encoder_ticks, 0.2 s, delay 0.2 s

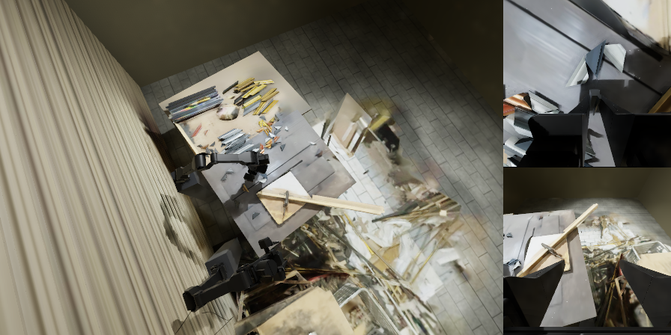R joints -1 70 75 -44 1 0, 356 -314 326, 77 -4 -64, -3 -100 2, 86. L joints -18 129 107 -58 5 31, 446 145 85, 14 -13 -98, -76 -65 -2, 10. Camera 296 -107 1340, 10 22 -97, 91 -42 0
2037,2848,2901,1547,2063,2044,86,1844,3513,3262,1386,2103,2401,10

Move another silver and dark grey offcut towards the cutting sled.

2037,2848,2901,1547,2063,2044,86,1785,3367,3053,1435,2117,2532,6
